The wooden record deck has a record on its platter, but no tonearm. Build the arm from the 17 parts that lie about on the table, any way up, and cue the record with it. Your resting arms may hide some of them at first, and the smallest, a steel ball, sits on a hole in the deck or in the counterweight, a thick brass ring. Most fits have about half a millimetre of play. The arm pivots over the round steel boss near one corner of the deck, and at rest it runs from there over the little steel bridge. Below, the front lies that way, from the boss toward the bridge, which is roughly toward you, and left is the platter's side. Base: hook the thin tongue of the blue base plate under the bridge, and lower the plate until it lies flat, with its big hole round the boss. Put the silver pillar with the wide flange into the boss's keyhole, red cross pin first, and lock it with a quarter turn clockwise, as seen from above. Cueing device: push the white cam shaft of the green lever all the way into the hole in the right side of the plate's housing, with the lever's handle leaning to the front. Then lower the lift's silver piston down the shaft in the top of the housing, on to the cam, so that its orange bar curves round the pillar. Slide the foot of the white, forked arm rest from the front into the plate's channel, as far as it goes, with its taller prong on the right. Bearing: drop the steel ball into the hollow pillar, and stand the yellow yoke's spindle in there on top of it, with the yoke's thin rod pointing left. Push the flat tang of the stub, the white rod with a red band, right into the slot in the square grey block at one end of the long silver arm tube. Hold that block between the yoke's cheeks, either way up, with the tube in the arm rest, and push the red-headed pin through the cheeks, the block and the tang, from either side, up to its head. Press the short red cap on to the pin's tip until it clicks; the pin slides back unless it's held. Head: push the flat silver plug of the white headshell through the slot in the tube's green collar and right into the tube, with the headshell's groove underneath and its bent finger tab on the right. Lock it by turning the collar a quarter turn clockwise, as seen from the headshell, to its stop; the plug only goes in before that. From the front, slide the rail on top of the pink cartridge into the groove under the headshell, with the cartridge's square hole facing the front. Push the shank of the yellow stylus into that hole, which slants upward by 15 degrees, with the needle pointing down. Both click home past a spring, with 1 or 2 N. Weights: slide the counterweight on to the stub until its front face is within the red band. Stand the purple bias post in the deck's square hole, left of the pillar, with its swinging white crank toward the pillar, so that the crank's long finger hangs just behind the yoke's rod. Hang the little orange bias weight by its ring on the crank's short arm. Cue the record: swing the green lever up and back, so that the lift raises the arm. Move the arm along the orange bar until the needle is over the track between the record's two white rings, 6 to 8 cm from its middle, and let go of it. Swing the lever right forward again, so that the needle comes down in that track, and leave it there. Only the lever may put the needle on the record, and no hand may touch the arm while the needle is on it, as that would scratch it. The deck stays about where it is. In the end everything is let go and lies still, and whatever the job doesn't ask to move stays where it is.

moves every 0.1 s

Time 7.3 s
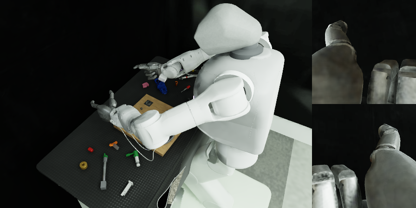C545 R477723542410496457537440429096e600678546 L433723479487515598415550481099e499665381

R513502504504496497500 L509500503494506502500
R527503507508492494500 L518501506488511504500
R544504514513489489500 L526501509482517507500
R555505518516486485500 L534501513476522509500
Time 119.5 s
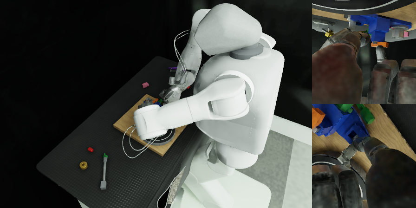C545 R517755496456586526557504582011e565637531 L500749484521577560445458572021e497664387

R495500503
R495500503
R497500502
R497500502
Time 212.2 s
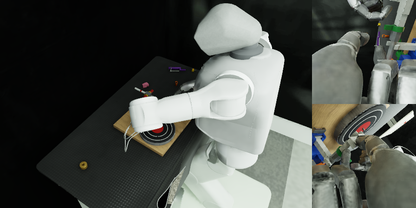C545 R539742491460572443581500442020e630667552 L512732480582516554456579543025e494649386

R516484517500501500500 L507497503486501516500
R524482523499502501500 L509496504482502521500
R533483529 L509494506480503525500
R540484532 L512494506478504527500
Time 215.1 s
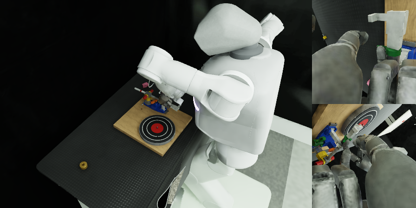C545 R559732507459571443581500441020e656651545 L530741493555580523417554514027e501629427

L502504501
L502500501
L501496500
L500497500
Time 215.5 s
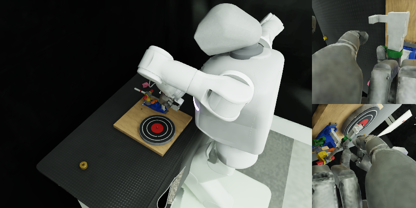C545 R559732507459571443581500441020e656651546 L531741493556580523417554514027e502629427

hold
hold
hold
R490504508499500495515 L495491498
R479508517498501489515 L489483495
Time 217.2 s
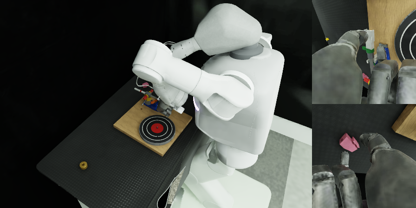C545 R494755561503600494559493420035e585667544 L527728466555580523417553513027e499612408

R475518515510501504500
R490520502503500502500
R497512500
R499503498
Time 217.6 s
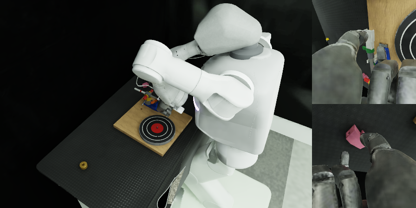C545 R490761564501600500559500419035e578672538 L527728466555580523417553513027e499612408

hold
hold
R500510500
R500519500499499500500
R500518498
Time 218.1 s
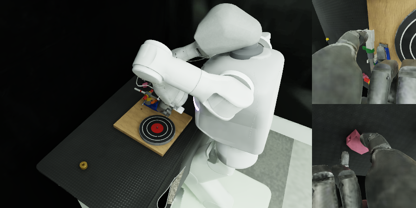C545 R489765564500600500559499419035e576674535 L527728466555580523417553513027e499612408

R500513498
R500509498
R500506499
R500503500
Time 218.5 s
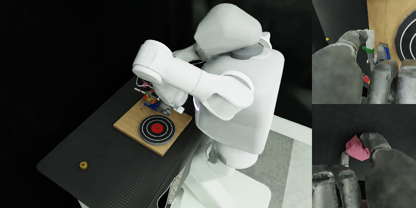C545 R489769564501600499559499419035e575677532 L527728466555580523417553513027e499612408

hold
hold
hold
R500501499500500500491
R500502500500500500491
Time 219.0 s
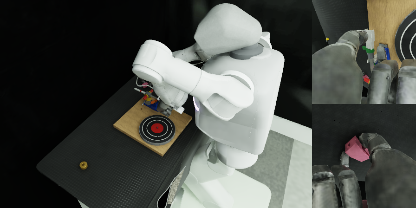C545 R489769564501600499559499419030e575677532 L527728466555580523417553513027e499612408

hold
hold
hold
hold
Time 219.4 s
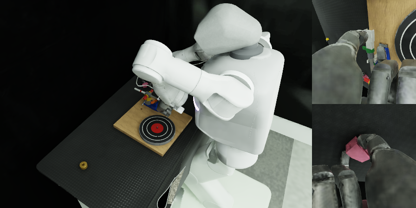C545 R489769564501600499559499419028e574677532 L527728466555580523417553513027e499612408

R500500500500500500473
R500500500500500500473
R500500500500500500481
R500500500500500500481
R500500500500500500481
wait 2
R500496500
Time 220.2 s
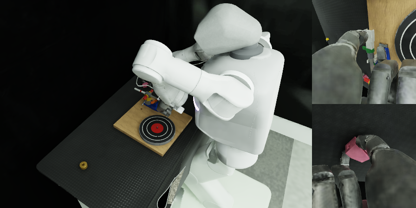C545 R489769563501600499559499420023e575677532 L527728466555580523417553513027e499612408

R500491500
R500485501
R500481501
R501481502
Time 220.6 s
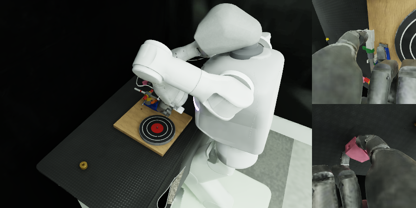C545 R489763563501600499560499420023e577673536 L527728466555580523417553513027e499612408

R501483503
R500491502
R500497501
hold
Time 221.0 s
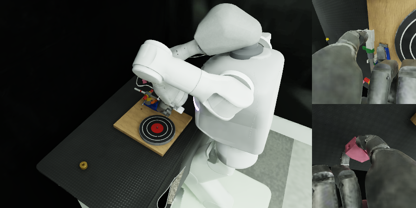C545 R489760563500600499560499420023e579671539 L527728466555580523417553513027e499612408

hold
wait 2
R509497492493499501490 L501501504502507502491
R518494483487498501490 L502502508505513504491
R532492475479499501490 L503503512509521506500
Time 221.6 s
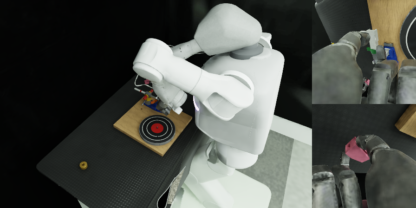C545 R495758557499599484561488422023e586669544 L528729469555581520417548529021e500613411

R541492465471499502490 L504503516511527508500
R547494464468501502490 L505504518512530510500
R550497462466502502490 L505505520513532510500
R550500460466505501490 L505505520513533510500
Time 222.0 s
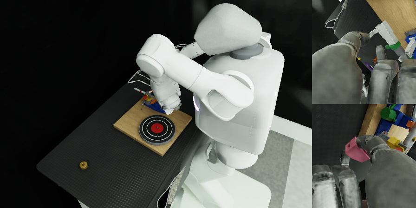C545 R515755539495579439561454436023e606669551 L529730478550586512436527572021e502614420

R550501459467508500490 L504504519513533511500
R548502456468512500490 L504505519513533511500
R546503454468514499490 L505505520513533510500e500516510
R542504451471516497490 L505505520513533510500e497518505
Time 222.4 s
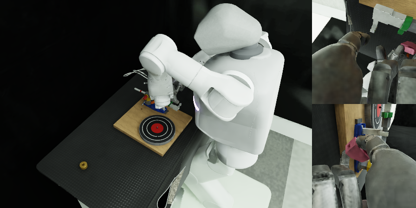C545 R534755518480540411551426456023e623671552 L531732487539592507479501598021e504619427

R538503448473517496490 L503505519513532510500
R533500443475518495490 L504505520514532510500
R528499440478519493490 L505505520514532510500e501519510
R521497441482518492490 L505505517512530509500e498520504
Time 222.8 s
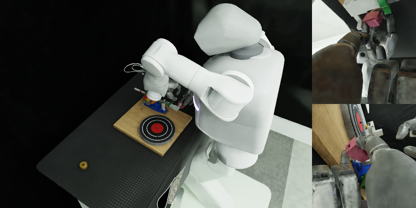C545 R546755493456510411534410473023e632675549 L533734495529595510529481594021e506626432

R516495440484517492490 L502504516510526508500
R507495453489513494490 L503503512507519506500
R501496464493508495490 L504502509505513504500e497513498
R492497487497504498490 L502501504503506502500e491512490
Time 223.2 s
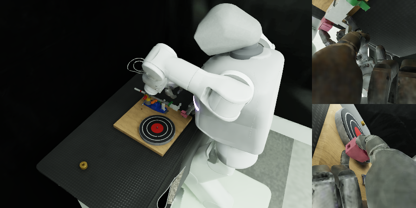C545 R548753475442502418522404482023e632680546 L534735500523596513554476581021e506632434

R486499505
R491499506
R498499501 Le497503496
Le497503496
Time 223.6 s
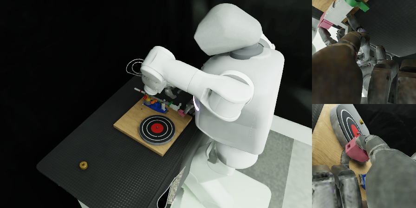C545 R545752477442501419522404483023e631680546 L533735500523596513554476580021e504633432

hold
hold
hold
hold
hold
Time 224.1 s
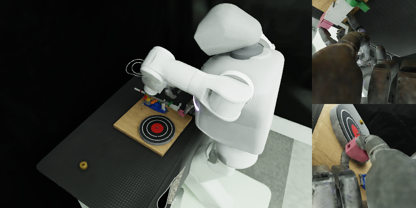C545 R545752477442501419522404483023e631680546 L533735500523596513554476581021e504634432

hold
hold
R499501501
R497501503500500499490
R496500502
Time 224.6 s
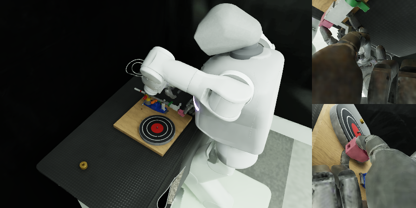C545 R545753478442502419521404483023e631680546 L533735500523596513554476581021e504634432

R497500502
R498499501
R498499501
R498499501
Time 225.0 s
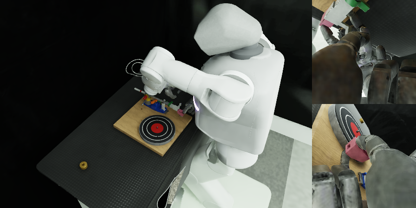C545 R544752478442502419521404483023e631680546 L533735500523596513554476581021e504634432

R498499501
R497500502
R497500502
R498500501
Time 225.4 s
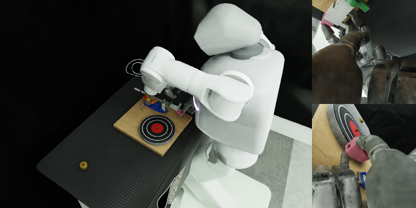C545 R543752479442502419521404482023e630680547 L533735500523596513554476581021e504634432

hold
hold
hold
R496499502
R493499505
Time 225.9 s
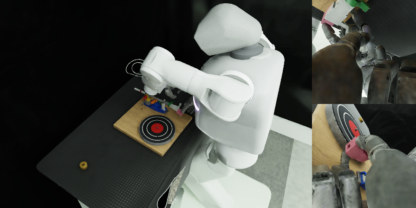C545 R542752480442502419521404483023e630680547 L533735500523596513554476581021e504634432

R493500506
R493500505
R494500503
R496500502
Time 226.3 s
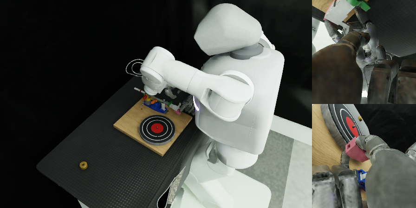C545 R539752482442502419521404483023e629680547 L533735500523596513554476581021e504634432

R497500502
R497500502
R499500501
R500500501
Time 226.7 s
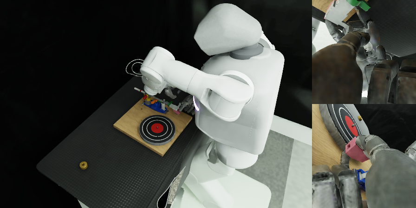C545 R538752482442502419521404483023e628680547 L533735500523596513554476581021e504634432

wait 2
R500500501500500500518
R500500500500500500518
R500500500500500500514
hold
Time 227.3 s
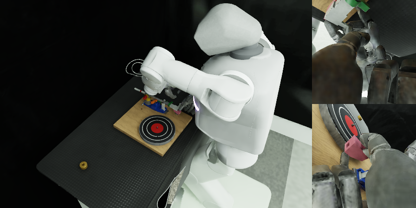C545 R538752482442502419521404483034e629680547 L533735500523596513554476581021e504634432

hold
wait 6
R504500507
R509500513
R513500525505496501500
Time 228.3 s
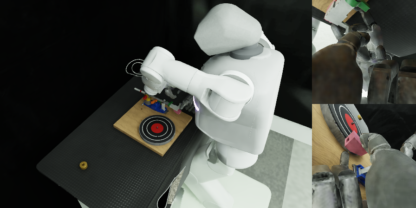C545 R541752486443503418522404482034e631678548 L533735500523596513554476581021e504634432

R515500534510492502500
R516502549519485503500
R518503559526479505500
R518502565529477506500
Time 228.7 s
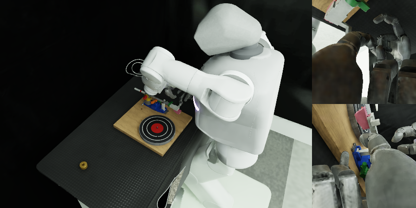C545 R549753508466527410535415461034e636668551 L533735500523596513554476581021e504634432

R518502565529476506500
R518501565529476506500
R518501564529476506500
R518502564529476506500
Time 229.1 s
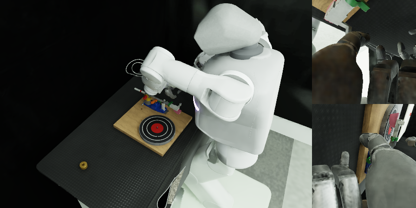C545 R558755536494564424560441446034e640661552 L533735500523596513554476581021e504634432

R518502564529476506500
R518501564528476506500
R518502564528476506500
R518502563529476506500
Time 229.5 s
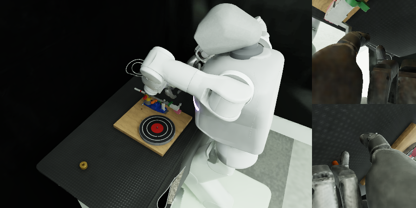C545 R566756565510591460584471454034e641658552 L533735500523596513554476581021e504634432

R519502563529476506500
R518502563529476506500
R518502563529476506500
R517501557526478505500
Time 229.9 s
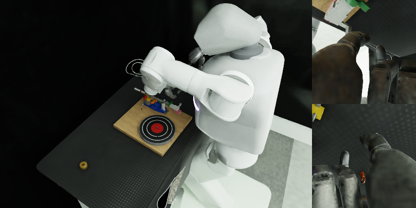C545 R574757593507599507598494481034e641658552 L533735500523596513554476581021e504634432

R515501550523480505500
R508509531513488503500
R503517513504496501500
R499511504
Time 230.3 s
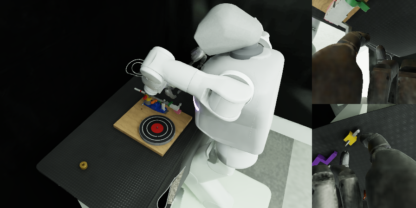C545 R578761605501597525600500495034e637661553 L533735500523596513554476581021e504634432

R499503500
hold
hold
R500508502500499500511
